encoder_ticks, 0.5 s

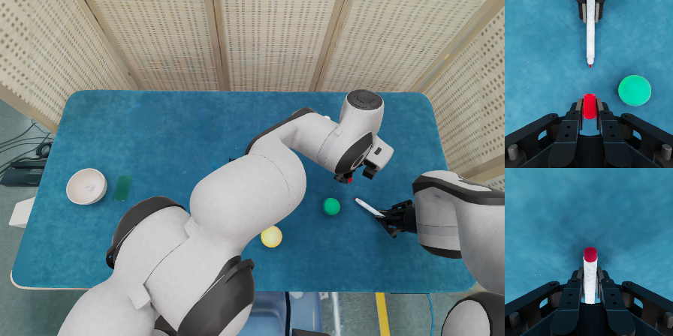R joints -6 22 -15 -136 64 146 1, 472 -380 30, 22 37 -90, -84 54 1, 13. L joints -27 48 -15 -76 -4 125 43, 561 -245 106, -14 -21 -97, -84 53 0, 14. Camera 250 4 884, 36 5 -93, 13 -99 0
1982,2298,1880,503,2774,3706,2062,13,1736,2599,1882,1181,2003,3465,2533,14

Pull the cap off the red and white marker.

1970,2302,1902,507,2782,3714,2056,0,1736,2599,1882,1181,2003,3465,2533,0
